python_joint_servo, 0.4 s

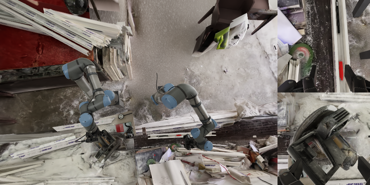R joints -71 -53 -111 -76 82 14, 376 -364 443, 51 1 -86, 2 -100 0, 88. L joints -59 -101 -102 -81 71 128, 521 368 166, -4 -41 -91, -100 8 1, 47. Camera 262 -31 1638, -18 2 -98, 11 99 0
right.servo_j([-1.244, -0.929, -1.940, -1.328, 1.423, 0.252])
right.gripper.move(0.088)
left.servo_j([-1.031, -1.769, -1.787, -1.414, 1.234, 2.226])
left.gripper.move(0.047)

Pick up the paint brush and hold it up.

left.servo_j([-1.115, -2.025, -1.426, -1.504, 1.333, 2.233])
